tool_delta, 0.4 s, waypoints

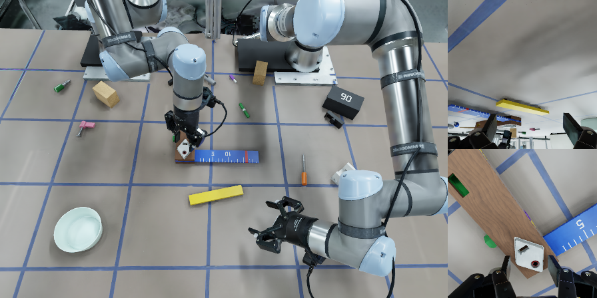R -90 746 455, -11 98 -16, 83 0 -55, 55. L 129 738 223, -63 64 43, -57 0 -82, 87. Camera 803, 4 86 51, 100 -5 0

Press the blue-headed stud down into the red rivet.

R492501462500499500533 L500500500500500500501
